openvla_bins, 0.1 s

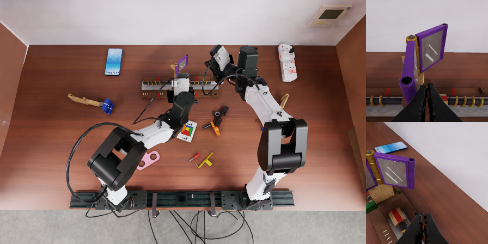R 99 -231 820, -69 -43 58, 61 -78 14, 0. L -8 -166 828, 1 -84 54, 100 0 -1, 0. Camera 903, 0 -31 -95

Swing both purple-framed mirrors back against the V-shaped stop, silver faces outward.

128 128 128 128 128 128 0 125 128 127 129 128 128 0
